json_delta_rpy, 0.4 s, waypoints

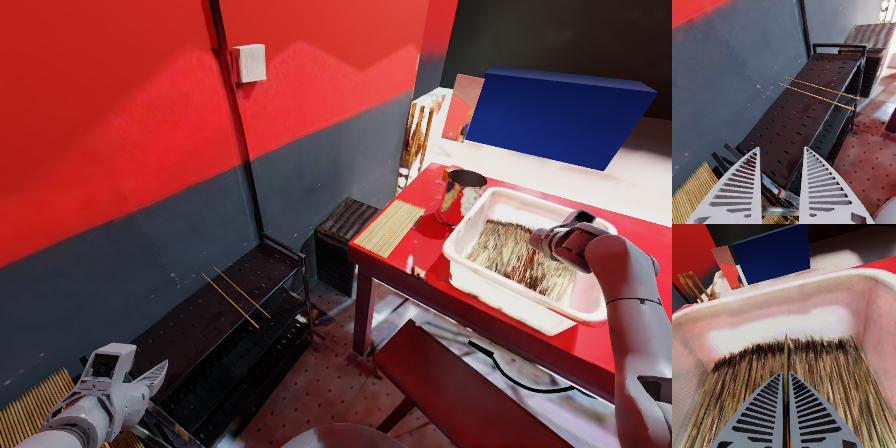R 670 -600 73, 69 -41 -60, -64 -74 -23, 5. L 306 417 62, 69 25 -68, 4 -95 -31, 54. Base. Camera 55 26 642, 78 0 -63, 0 -100 0

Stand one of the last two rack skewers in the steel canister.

{"right": {"position": {"x": -0.5, "y": 0.5, "z": -4.0}, "rotation": {"roll": -0.2, "pitch": 0.1, "yaw": 0.5}, "grip": 0.21}, "left": {"position": {"x": 0.2, "y": -0.1, "z": 0.2}, "rotation": {"roll": 0.0, "pitch": 0.1, "yaw": 0.0}, "grip": 0.46}}
